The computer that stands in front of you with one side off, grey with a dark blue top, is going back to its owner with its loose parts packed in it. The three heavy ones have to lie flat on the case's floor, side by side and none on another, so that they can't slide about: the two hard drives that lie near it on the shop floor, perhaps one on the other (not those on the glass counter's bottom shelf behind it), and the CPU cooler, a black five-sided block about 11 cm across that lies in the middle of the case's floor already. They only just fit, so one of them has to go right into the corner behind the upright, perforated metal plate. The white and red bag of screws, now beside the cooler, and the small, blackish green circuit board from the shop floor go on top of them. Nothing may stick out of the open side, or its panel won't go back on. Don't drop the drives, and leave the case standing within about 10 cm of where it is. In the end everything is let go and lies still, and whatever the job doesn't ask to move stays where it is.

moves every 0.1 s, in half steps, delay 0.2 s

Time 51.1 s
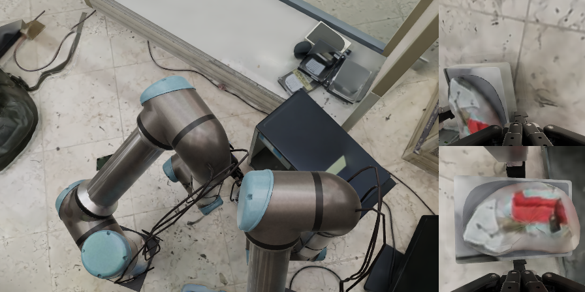C573 R545848300516598514584479550000 L531849325550583473469546583000

R528500496 L538504474499506498500
R524500497504504501500 L535502477499506498500
R523500500 L533502478
R521500500 L529502479
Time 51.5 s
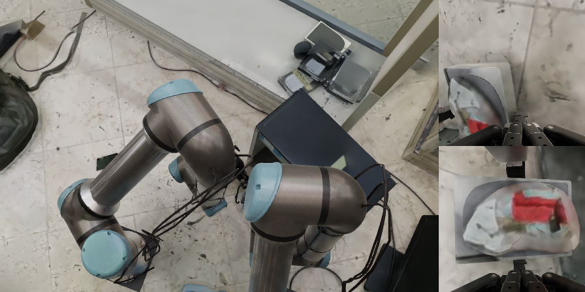C573 R549849298516598514585479549000 L535850323550582473471546584000

R519500501504502499500 L527502479
R515498502 L523502481498504499500
R513500502 L522502481
R512502505 L520504484
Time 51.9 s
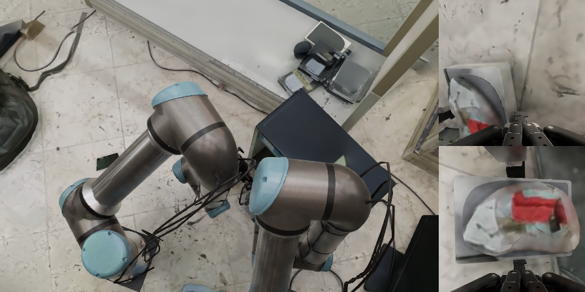C573 R552849297517598514585479548000 L538851322550582472471546584000

R510502505504502501500 L518504484
R510504505 L518506484
R508504506 L516504485498504499500
R506502507 L514504485
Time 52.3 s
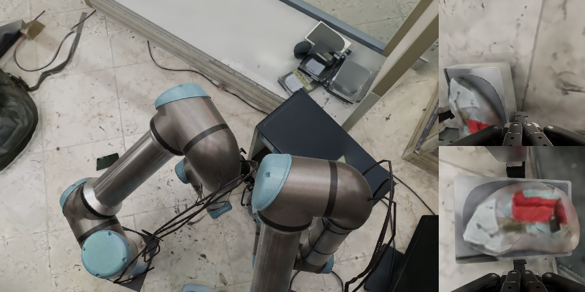C573 R553850296518597514585478547000 L540851322550582472472546584000

R503502510 L511504486
R503502510 L511504486
R501502510 L509504487
R501502510 L509504487
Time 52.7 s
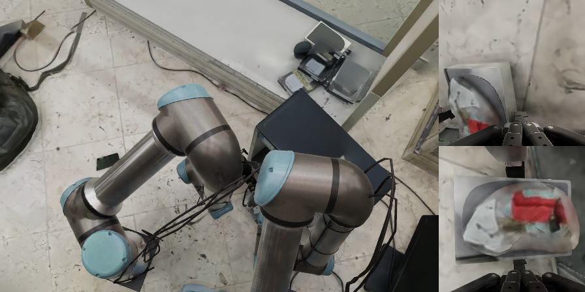C573 R554851296518597514586478547000 L541852321549582472472546585000

R501504510 L509504489
R501504510 L507504489
R501504512 L507506489
R501504512 L507504489
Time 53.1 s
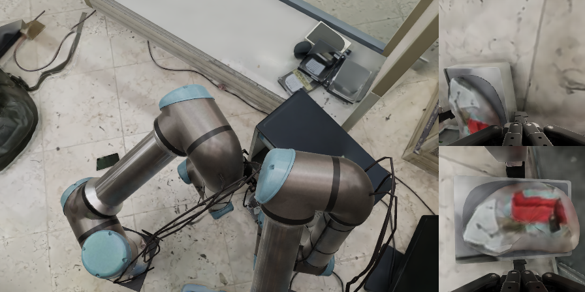C573 R555852295518597514586478547000 L542853321549582471473546585000

R501504512 L507504489
R501502512 L509504489
R501502512 L509506489
R501502510 L509504489
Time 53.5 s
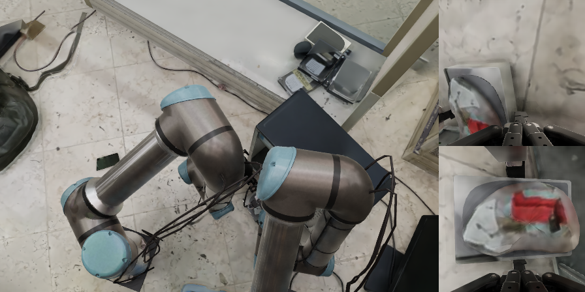C573 R555853295518597514586478547000 L542854321549582471473546585000

R501500510 L507504489
R499500511 L505502490
R499498511 L505500490
R497498511 L503500489
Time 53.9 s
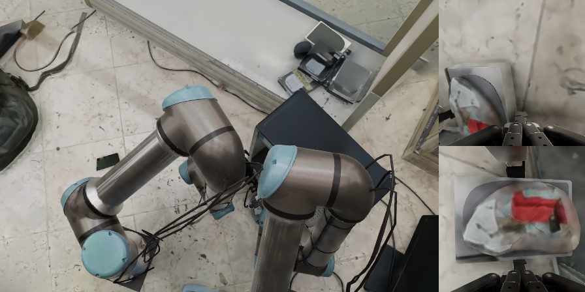C573 R556853295518597514586478547000 L543854321550582471473546585000

R497498511 L503500489
R497496511 L503500489
R497496511 L503500489
R497496511 L503498489
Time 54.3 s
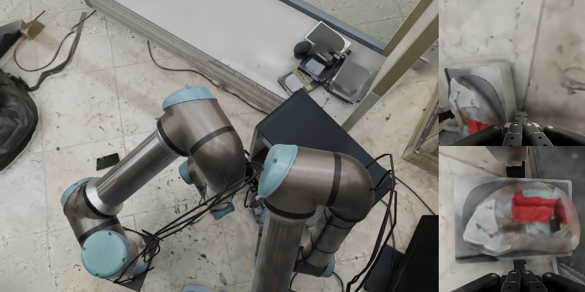C573 R556853295518597514586478547000 L543855321550582471473546585000

R497496511 L503498489
R497496511 L503498489
R497496511 L503498489
R497496511 L503498489
R497496511 L503498489
R502498499 L499500498
R505500488 L495502510
R506500486 L493502511
R494500481500490500500 L486494517
R484500474495480497500 L478486519
R472500475493472498500 L474480518
R465498475491466497500 L470472519
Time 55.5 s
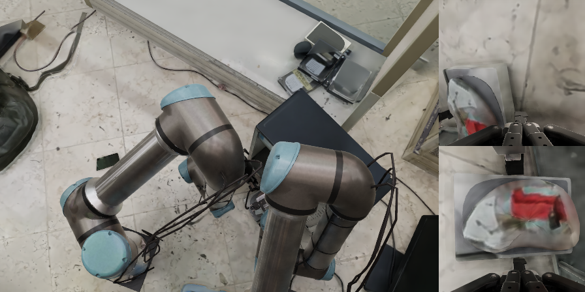C573 R556853294517597515585478548000 L541855322549582470474547584000

R461498474491462497500 L468472518502500501500
R461498474489462497500 L466472518
R459498475491462497500 L463472517503498503514
R459498475489460497500 L464472519504498505505
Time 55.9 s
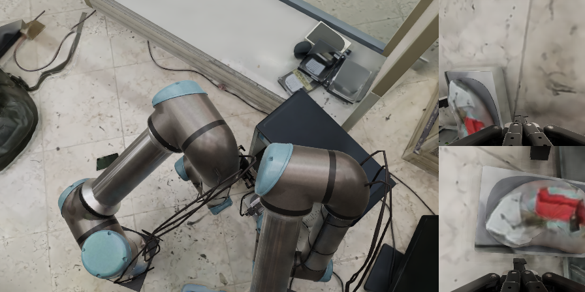C573 R552854291516598514577479561000 L538852324549582470473546585000

R460498476491462497500 L463474517504496505505
R459498475490460495500 L461474518504496507511
R459498475490460495500 L461476518505494509500
R460498476490460495500 L461478518507494508500
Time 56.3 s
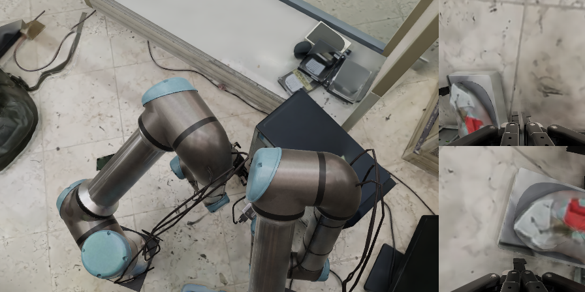C573 R547854288515598512566481573000 L533849327548583472472545585010

R458498477491460497500 L459478516507492510514
R458498477489458497500 L457480517508492512511
R460498478491460497500 L459482516508492512508
R460498485491456497500 L461482516508492512513
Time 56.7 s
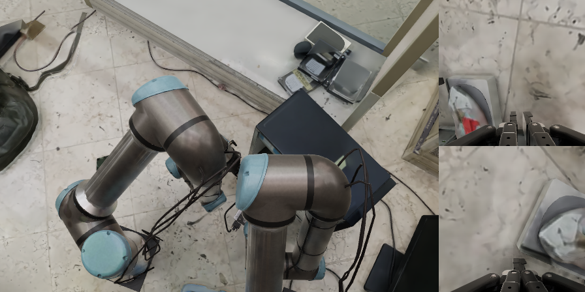C573 R542854285515598511552483584000 L529846329545586476467541585011

R462498490490454495500 L463484515508492512509
R465498502490448495514 L463484515508490514511
R466498512490444495505 L460484514508490514511
R470498519490442495509 L460484514508490514514
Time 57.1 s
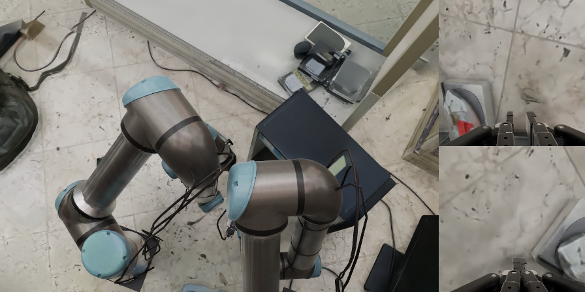C573 R537854283515598509535486592000 L524845331541589480463537585021

R473498527490442495509 L462486513508490514511
R476498530490442495500 L462486513508492514513
R476498532492444494506 L464486513508492514510
R483498526493456496505 L473488508507494510508
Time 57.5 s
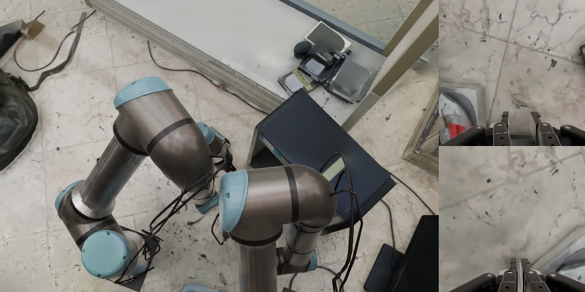C573 R533854285515598509512490599008 L519843332536592485457531585033

R485498525494458495508 L473488508507494508510
R485498525495460497508 L475490507507494508508
R488498522495466497505 L479490506504494507505
R488498522495466497509 L478490509505494509511
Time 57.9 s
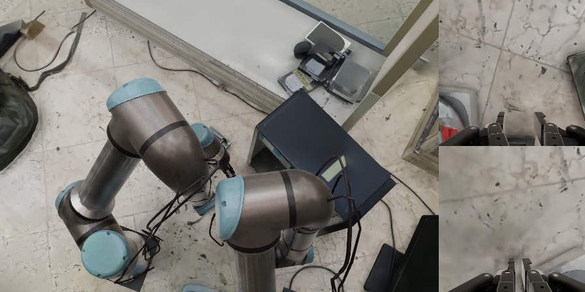C573 R531854289515598509492493599013 L515842334532594488453527584040

R488498522495466497506 L479490508505494509508
R488498522495466497505 L479490508505494509506
R491498517497472497505 L483492505504496507506
R491500517498476499517 L483492505504496505510
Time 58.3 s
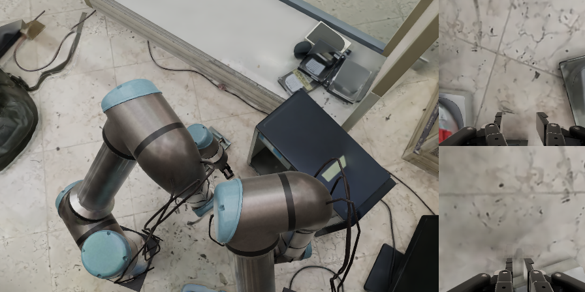C573 R530854291515598509478495597021 L513841335529595491450523583048

R492500517498480499516 L485494505504496505508
R494500516498482499516 L485494505504496505508
R494500516498482499516 L487494504504496505508
R496498516498484499505 L487494504504498505500
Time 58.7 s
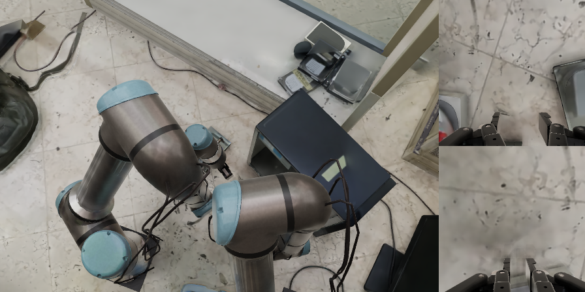C573 R529854293515598509468497595033 L510840335527596493448521583055

R496498516498484499500 L488494503
R496498514498486499500 L488494503503498503500
R496498514498488499500 L490494503
R497498511498488499500 L490494503503498503500
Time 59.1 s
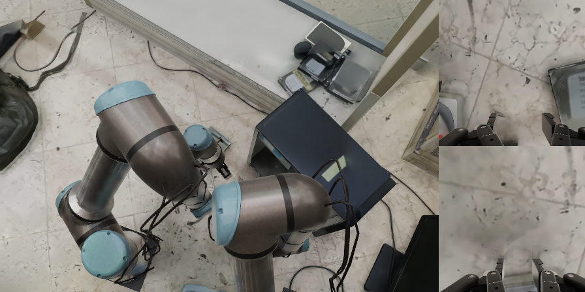C573 R528854295515598509462498592038 L509840336525597495447518582059

R498498509500492500500 L494496502
R498498507500492500512 L494496502501498504505
R498498507500492500512 L494496502501498504505
R498498509500492500512 L494496502501498504505
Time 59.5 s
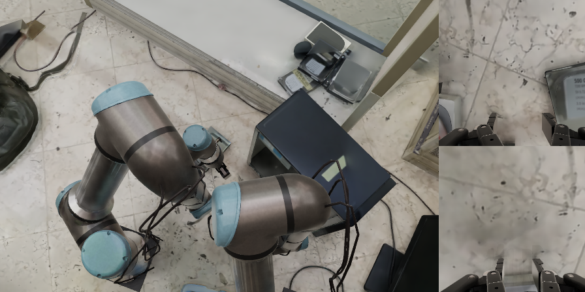C573 R528854296515598508458499591038 L508839336524597496446517582059

R498500509500492500512 L494496502502498501505
R498500509500492500500 L494496502
R498500509498492501500 L494496502502498501500
R498500509498494499500 L494494502
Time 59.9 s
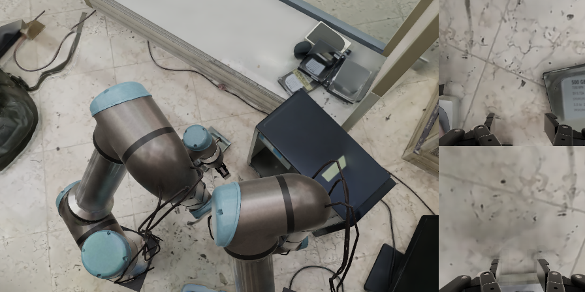C573 R528854297515598509455499589050 L507839337522597496445516582064

R500500506498494499500 L494494502501498504500
R498500509498494499500 L492494502
R500500506500494500500 L494496502
R500498506 L496496501
